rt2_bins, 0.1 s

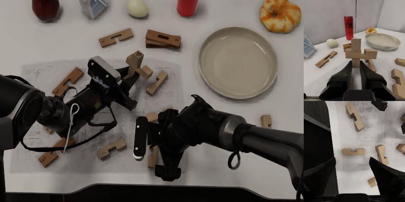R 197 3 56, 0 23 -97, 100 -3 -1, 90. L 387 84 55, 71 -60 -36, -64 -77 2, 19. Camera -1 26 859, 37 0 -93, 4 -100 1

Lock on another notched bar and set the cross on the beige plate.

0 128 128 128 128 128 129 23 128 128 128 128 128 128 241
